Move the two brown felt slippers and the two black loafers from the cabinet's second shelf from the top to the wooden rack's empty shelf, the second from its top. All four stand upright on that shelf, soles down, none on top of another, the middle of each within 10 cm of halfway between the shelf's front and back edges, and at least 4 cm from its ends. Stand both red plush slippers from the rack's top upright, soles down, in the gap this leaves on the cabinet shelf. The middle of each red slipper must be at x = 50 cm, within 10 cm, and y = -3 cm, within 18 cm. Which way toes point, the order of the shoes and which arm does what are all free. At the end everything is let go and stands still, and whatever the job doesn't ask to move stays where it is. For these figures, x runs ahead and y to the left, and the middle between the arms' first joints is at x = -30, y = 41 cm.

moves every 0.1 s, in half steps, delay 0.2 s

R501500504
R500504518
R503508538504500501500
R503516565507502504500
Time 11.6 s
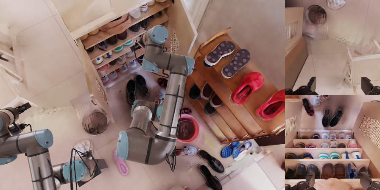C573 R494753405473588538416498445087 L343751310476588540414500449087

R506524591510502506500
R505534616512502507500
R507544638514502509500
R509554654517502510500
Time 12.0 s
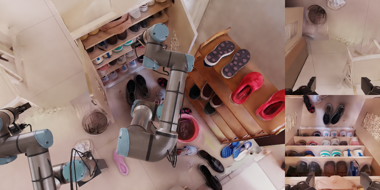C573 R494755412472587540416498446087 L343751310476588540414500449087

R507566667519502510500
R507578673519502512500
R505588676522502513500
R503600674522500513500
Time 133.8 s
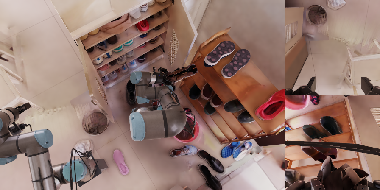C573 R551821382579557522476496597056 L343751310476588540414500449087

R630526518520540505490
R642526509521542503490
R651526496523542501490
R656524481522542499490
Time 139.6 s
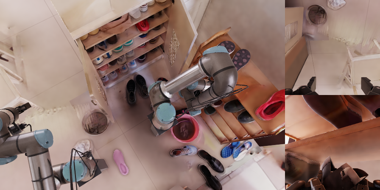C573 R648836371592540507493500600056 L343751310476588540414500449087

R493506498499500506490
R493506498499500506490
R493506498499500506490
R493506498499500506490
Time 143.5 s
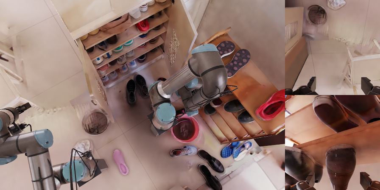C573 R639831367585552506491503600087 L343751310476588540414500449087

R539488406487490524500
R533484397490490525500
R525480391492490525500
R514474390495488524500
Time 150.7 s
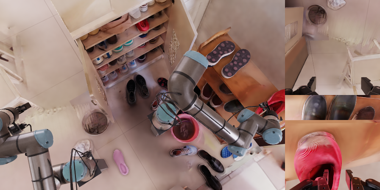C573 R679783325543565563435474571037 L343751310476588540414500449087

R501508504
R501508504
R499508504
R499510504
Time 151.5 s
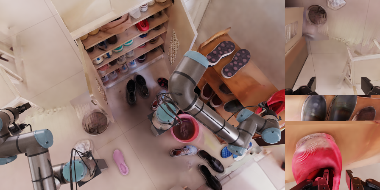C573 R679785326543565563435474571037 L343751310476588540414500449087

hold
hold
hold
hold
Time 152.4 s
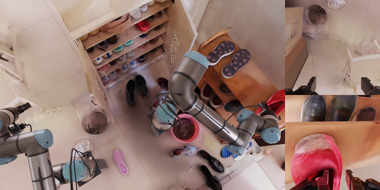C573 R679785326543565563435474571031 L343751310476588540414500449087

R500498500500500500482
R500454500500500500482
R500410500500500500482
R500366498
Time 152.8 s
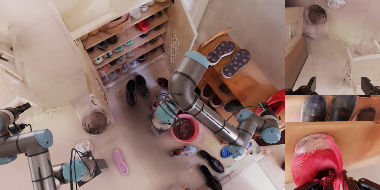C573 R679785326543565563435474571017 L343751310476588540414500449087

R500336500
R500366500
R498404500
R498442500
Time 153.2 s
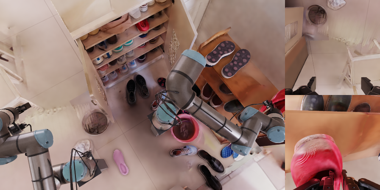C573 R679772326543565563435474571017 L343751310476588540414500449087

R498470500
R500484500
R500492500
R500494500
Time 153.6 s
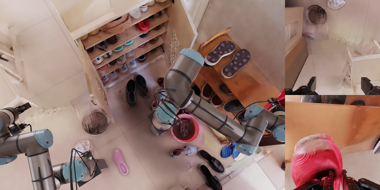C573 R679764326543565563435474571017 L343751310476588540414500449087

hold
hold
hold
hold
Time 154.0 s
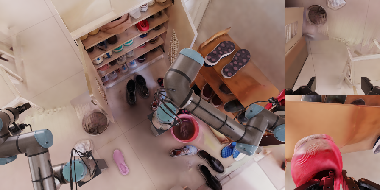C573 R679763326543565563435474571017 L343751310476588540414500449087

hold
R493496512500498500490
R474480545500490498490
R439454597497478495490
R394424657496464491490
R340396714495450487490
R358412680495458489490
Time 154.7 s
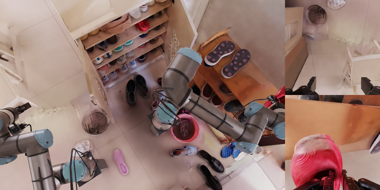C573 R676760331541565564432475569017 L343751310476588540414500449087

R312402710495448487490
R354428655498460490490
R298416685497450488490
R340436639498460490490
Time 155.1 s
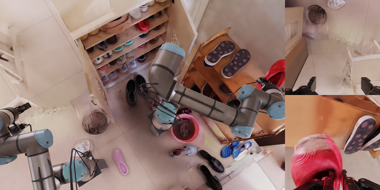C573 R658749354532565569419480556017 L343751310476588540414500449087

R274422670499448486490
R319442628500460490490
R250434651499448486490
R303450612500460490490
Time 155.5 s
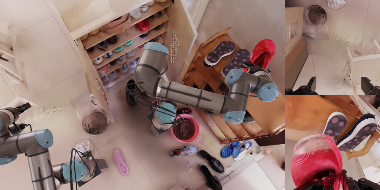C573 R636740373521564574409485540017 L343751310476588540414500449087

R236446626499448486490
R294460593500460490490
R236460599501450485490
R295472570502462489490
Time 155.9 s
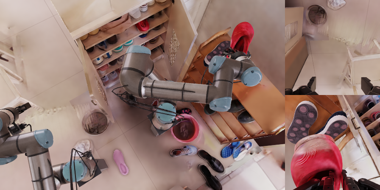C573 R610733389510564576403490522017 L343751310476588540414500449087

R247474569503454487490
R218478560503450487490
R270484543503460489490
R265490532503460489490
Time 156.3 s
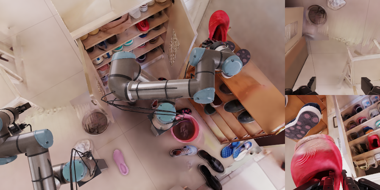C573 R582729399499563578400495503017 L343751310476588540414500449087

R291494520504464491490
R328498511502470491490
R378500507503478495490
R424500502501486496490
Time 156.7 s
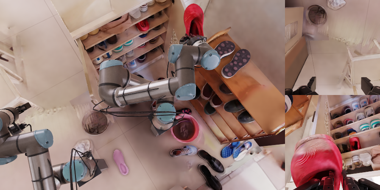C573 R553728404489562577401500486017 L343751310476588540414500449087

R459500502501494498490
R480498501
R490498500
R496500501
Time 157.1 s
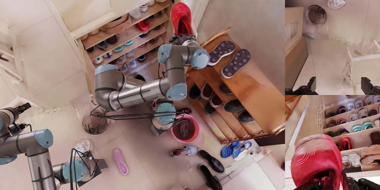C573 R542728404485562577402502479017 L343751310476588540414500449087

hold
hold
hold
hold
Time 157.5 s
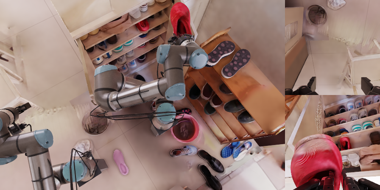C573 R541728404485562577402502479017 L343751310476588540414500449087

R504506501500498502490
R510522508502496508490
R517546519503492514490
R519580535506486523490
R512618551508482533490
R497658564508478541490
R469694575507474548490
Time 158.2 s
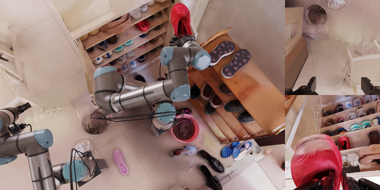C573 R543732406480560577403498476017 L343751310476588540414500449087

R431726580505472554490
R433682562502476543490
R398696554499476546490
R363706539495474547490
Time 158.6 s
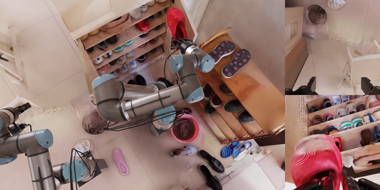C573 R541753414462552576408481467017 L343751310476588540414500449087

R383664526497480538490
R352678511493476541490
R329678492491476541490
R311680474488474542490
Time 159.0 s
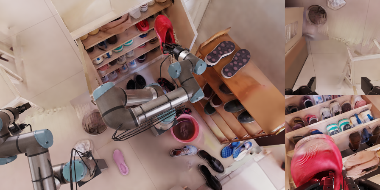C573 R528776420446544572416465458017 L343751310476588540414500449087

R345640472490480533490
R350624460489482531490
R370602455490484525490
R394580460493488520490
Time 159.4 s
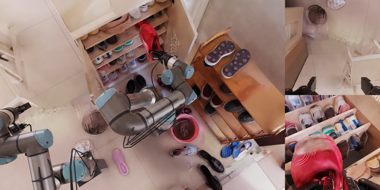C573 R509796419433537564427450453017 L343751310476588540414500449087

R425554469495492514490
R454532480496494509490
R474516488
R488508493
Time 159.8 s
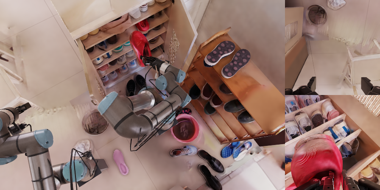C573 R496806414426532560435442451017 L343751310476588540414500449087

R493504498
R495502497
hold
hold
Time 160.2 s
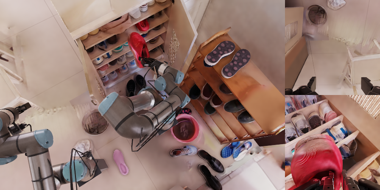C573 R494808413425532558436441451017 L343751310476588540414500449087

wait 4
R503498503
R502496508499496496490
R504492516498492492490
R505486528495488487490
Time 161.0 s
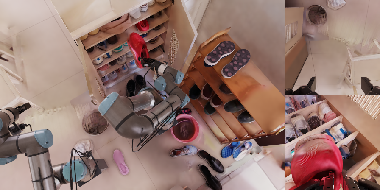C573 R493808413425532558437441450017 L343751310476588540414500449087

R506484542494482483490
R506482558492478477490
R504484577493476473490
R501488598495476470490
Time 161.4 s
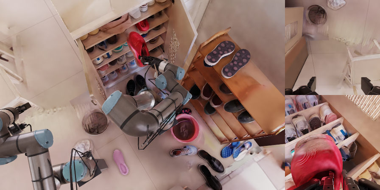C573 R493806416424536554436443448017 L343751310476588540414500449087

R494494619496478468490
R482502638498480467490
R467510654502482467490
R451518664505484470490
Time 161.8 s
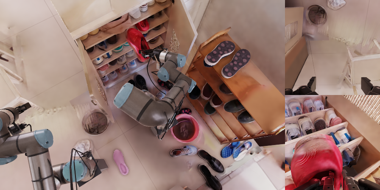C573 R494805426424546545435449443017 L343751310476588540414500449087

R436526668509488471490
R421530665512490474490
R410534656513494478490
R406534640515496484490
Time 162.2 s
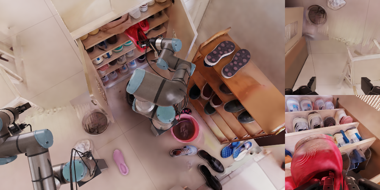C573 R489806445427556540434458438017 L343751310476588540414500449087

R408532621514498488490
R418528596512498491490
R437522571509498494490
R457516545505500497490
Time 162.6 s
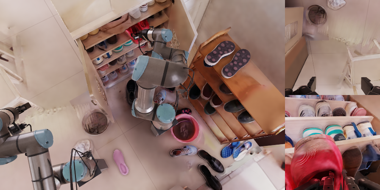C573 R479810462431559542432467434017 L343751310476588540414500449087

R476510526
R487506513
R494502508
R497500505
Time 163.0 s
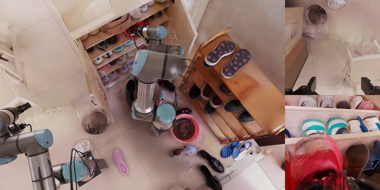C573 R472812468432559543432470433017 L343751310476588540414500449087

hold
hold
hold
hold
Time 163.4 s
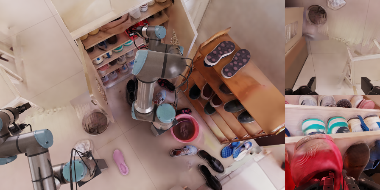C573 R472813469432559544432470433017 L343751310476588540414500449087

hold
R501502498
R501506498
R500508500
R500510500
R500510500
R498510500
R498510500
R498510500
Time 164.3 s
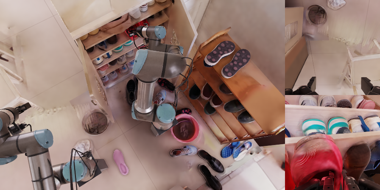C573 R472813469432559544432470433017 L343751310476588540414500449087

R498510500
R498510500
R498510500
R498510500
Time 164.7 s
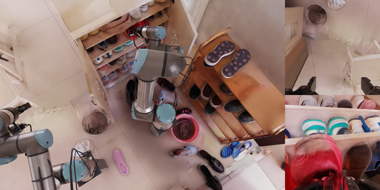C573 R472814469432559544432470433017 L343751310476588540414500449087

R498510499
R498508499
R498506499
R498504499
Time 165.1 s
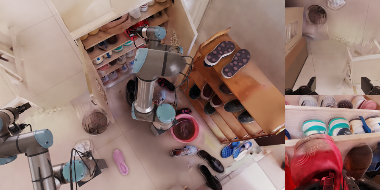C573 R472815470432559544432470433017 L343751310476588540414500449087

hold
hold
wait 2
R500500500500500500522
R500500500500500500522
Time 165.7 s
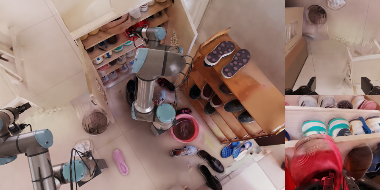C573 R471816469432559544432470433017 L343751310476588540414500449087

R500498500500500500522
R500498500500500500522
R523474486500500500516
R548450470
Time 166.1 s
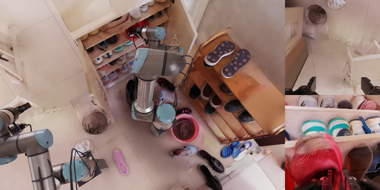C573 R471816469432559544432470433030 L343751310476588540414500449087

R572426456
R588412446
R572428456
R550448467
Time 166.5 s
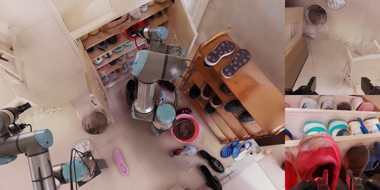C573 R476811467432559543432470433039 L343751310476588540414500449087

R528470481
R514484490
R507492496
R504496499
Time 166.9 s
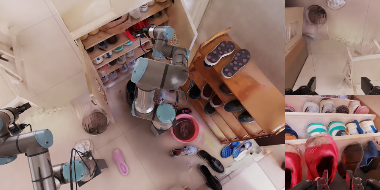C573 R482804462432559543432470433039 L343751310476588540414500449087

hold
hold
hold
hold
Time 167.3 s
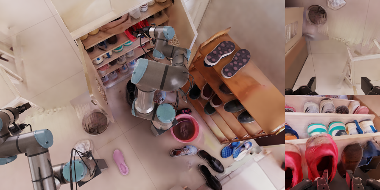C573 R483804462432559544432470433039 L343751310476588540414500449087

R496504499
R489512498503500497500
R474524496504500493500
R459538491507500488500
R443550487510502483500
R430558482514504480500
R418560477516508480500
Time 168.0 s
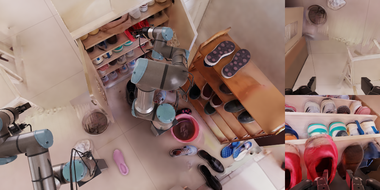C573 R481806461433560545431473433039 L343751310476588540414500449087

R410556470520510481500
R407548463523512484500
R407538457526514488500
R410528450529514491500
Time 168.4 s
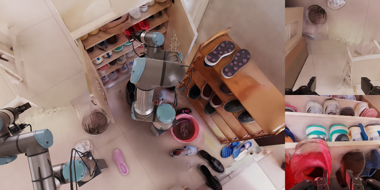C573 R472813459440562550427483433039 L343751310476588540414500449087

R415516446530514495500
R425506444529514499500
R435498446525512502500
R447494453521510503500
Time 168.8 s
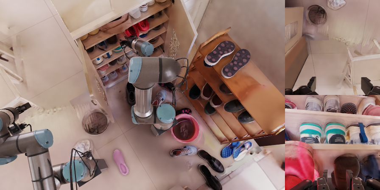C573 R461816454446558560423494436039 L343751310476588540414500449087

R462494462515508504500
R475496475511506502500
R486498485507504502500
R492500492
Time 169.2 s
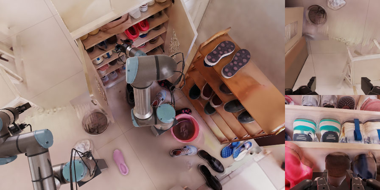C573 R455816448448552568420499439039 L343751310476588540414500449087

R495502495
R497502497
hold
hold
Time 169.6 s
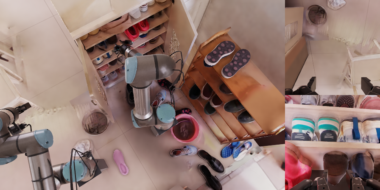C573 R453816447448550570420500441039 L343751310476588540414500449087

hold
hold
hold
R494506510498500500540
